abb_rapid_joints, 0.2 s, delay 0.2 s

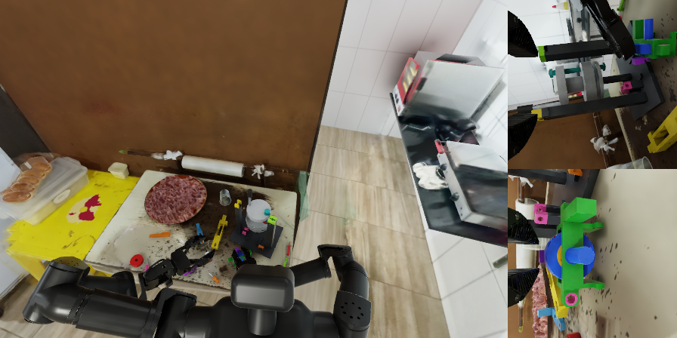R joints -64 -25 110 -121 103 5 76, 375 97 86, 79 37 -50, -42 91 0, 26. L joints 2 120 -58 -135 -133 50 -14, 326 217 250, 68 -69 -24, 73 67 14, 63. Camera -121 26 1207, 68 1 -73, 4 -100 2
T_ROB_R: MoveAbsJ [-63.9,-25.0,110.3,-120.8,102.6,5.3,76.0], vmax, fine, tool0;
T_ROB_R: g_MoveTo 26.3;
T_ROB_L: MoveAbsJ [1.7,119.8,-57.8,-135.5,-132.7,50.1,-13.7], vmax, fine, tool0;
T_ROB_L: g_MoveTo 63.3;

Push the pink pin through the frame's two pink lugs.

T_ROB_R: MoveAbsJ [-64.0,-25.5,110.7,-122.4,102.9,5.0,76.9], vmax, fine, tool0;
T_ROB_R: g_MoveTo 26.5;
T_ROB_L: g_MoveTo 64.1;
